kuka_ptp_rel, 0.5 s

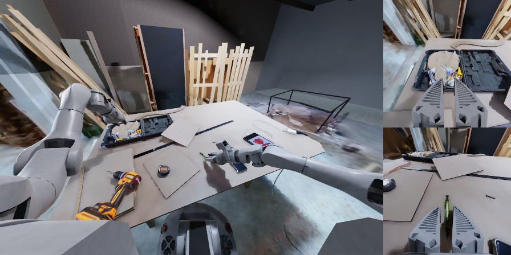R joints -48 -63 -49 -115 58 -31 0, 407 -83 24, 55 53 -64, 69 -72 -1, 40. L joints 27 38 -5 -75 -61 79 37, 568 547 205, 62 25 -75, 39 -92 0, 33. Base. Camera -114 28 612, 84 0 -55, 0 -100 -1

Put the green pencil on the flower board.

R: PTP_REL {A1 -0.57, A2 1.13, A3 0.49, A4 1.15, A5 -1.52, A6 0.31, A7 0.48}
R: GRIP(34.9)
L: GRIP(33.7)
